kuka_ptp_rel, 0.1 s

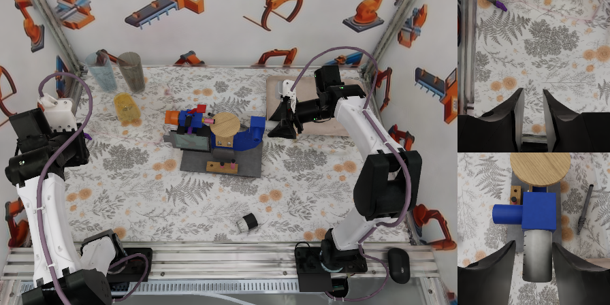R joints 6 95 80 -53 -61 -68, 336 -136 207, 8 89 -45, 100 -8 1, 43. L joints 23 54 60 -53 11 14, 236 374 232, 71 6 -71, 9 -100 0, 22. Camera -172 7 954, 49 -2 -87, -1 -100 2

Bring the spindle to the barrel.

R: PTP_REL {A1 0.14, A2 -0.08, A3 -0.09, A4 0.29, A5 0.05, A6 0.29}
R: GRIP(41.7)
L: GRIP(21.1)
